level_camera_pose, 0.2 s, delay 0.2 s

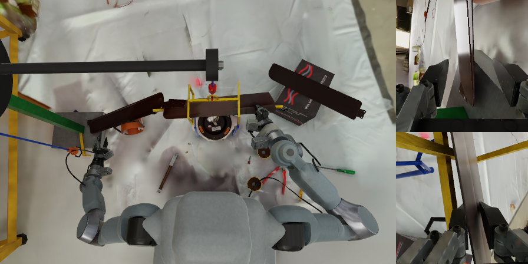R 173 1152 338, -24 57 79, 2 -81 59, 16. L -631 1471 263, -3 37 93, 27 90 -35, 49. Camera 1591, -6 98 19, 100 6 0
R543788334476557579502419559016 L342868316497537593527590465049

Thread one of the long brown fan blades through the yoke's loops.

R543787333476557579502419559016 L342868316497537593528590465050
